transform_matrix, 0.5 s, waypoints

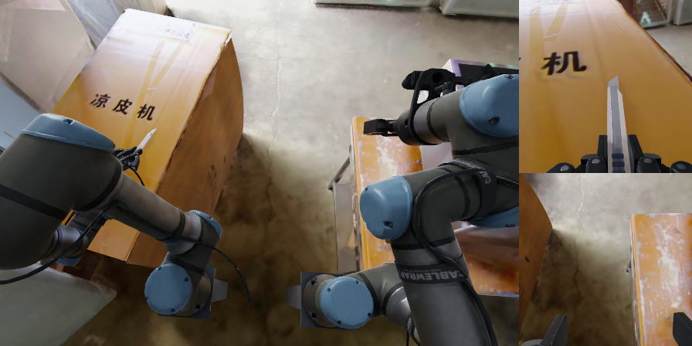R 376 -286 521, 47 -2 -88, -1 -100 1, 88. L 465 491 161, 81 -31 -49, -35 -94 0, 20. Camera 10 6 1052, 41 1 -91, 7 -100 2
right matrix: 0.885 -0.010 0.465 0.376 -0.002 -1.000 -0.017 -0.286 0.466 0.014 -0.885 0.521; gripper: 0.088
left matrix: 0.463 -0.351 0.814 0.465 -0.173 -0.936 -0.306 0.491 0.869 0.001 -0.494 0.161; gripper: 0.020

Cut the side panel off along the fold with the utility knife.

left matrix: 0.465 -0.352 0.813 0.465 -0.174 -0.936 -0.305 0.491 0.868 0.000 -0.496 0.161; gripper: 0.000
